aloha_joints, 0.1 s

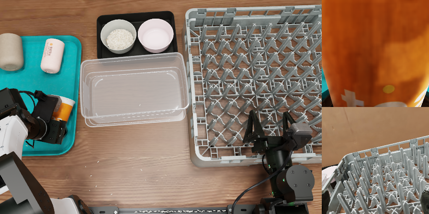R joints 3 2 2 -5 -1 16, 247 -247 190, 100 4 -7, 2 -97 -25, 93. L joints 29 91 47 -38 9 42, 259 360 33, 20 -6 -98, -22 -97 2, 68. Camera 33 34 904, 32 0 -95, -1 -100 0
[0.506, 1.586, 0.814, -0.668, 0.150, 0.727, 0.73, 0.050, 0.028, 0.031, -0.079, -0.017, 0.273, 1.00]

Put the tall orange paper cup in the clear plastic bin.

[0.504, 1.475, 0.947, -0.820, 0.164, 0.722, 0.70, 0.204, 0.159, 0.107, -0.025, 0.053, 0.271, 1.00]
